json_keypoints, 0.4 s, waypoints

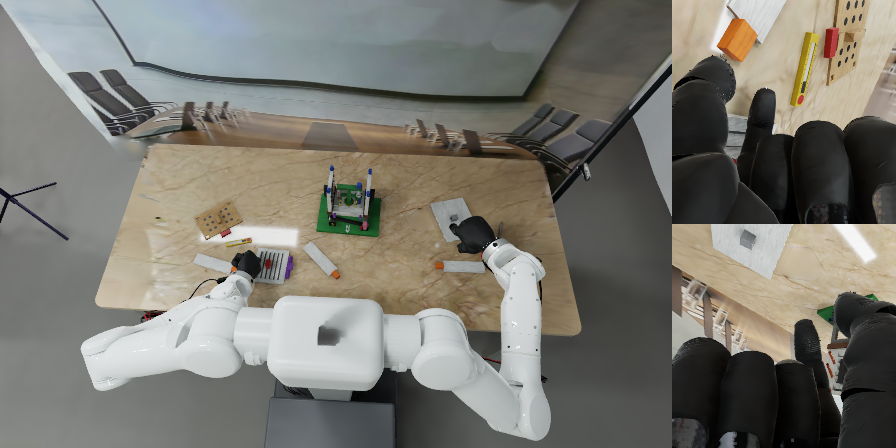R 377 -363 213, 10 44 -89, -97 -16 -19, 24, tips 9 -129 187, 11 -163 188, -3 -130 114, 11 -124 105, 25 -126 96. L 322 318 41, 13 44 -89, 96 -26 1, 24, tips -14 140 200, -13 162 187, -25 138 99, -4 131 97, 12 130 94. Camera -166 -34 1308, 47 3 -88, 5 -100 -1
{"right": {"points": [365.4, -415.6, 320.6, 398.4, -359.5, 217.5, 356.1, -366.3, 209.4], "thumb": [8.6, -129.3, 186.8], "index": [10.8, -162.5, 187.7], "middle": [-3.4, -130.3, 114.1], "ring": [11.1, -123.9, 105.2], "little": [25.0, -126.5, 96.4]}, "left": {"points": [306.7, 265.1, 147.9, 343.0, 312.4, 41.5, 300.7, 324.0, 41.2], "thumb": [-14.3, 140.5, 199.8], "index": [-13.3, 161.8, 187.3], "middle": [-24.7, 138.2, 98.8], "ring": [-3.8, 130.5, 97.4], "little": [11.7, 129.6, 93.7]}}

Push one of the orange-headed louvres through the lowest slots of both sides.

{"right": {"points": [364.8, -414.8, 318.8, 398.8, -358.1, 216.0, 353.6, -365.4, 207.6], "thumb": [9.4, -130.1, 186.3], "little": [24.9, -126.5, 96.4]}, "left": {"points": [315.2, 293.2, 115.6, 351.5, 341.7, 9.4, 307.0, 353.8, 9.7], "thumb": [-14.0, 140.5, 199.8], "index": [-13.1, 161.5, 187.2]}}
